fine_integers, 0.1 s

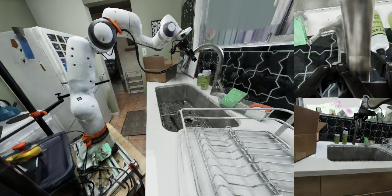R 731 -254 536, 37 -47 -80, 81 59 2, 50. Camera -50 -553 627, 59 68 -43, 70 -70 -13
73123,-25376,53610,11530,22631,-3590,5026

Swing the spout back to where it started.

73026,-25101,53324,11559,22783,-3741,4988
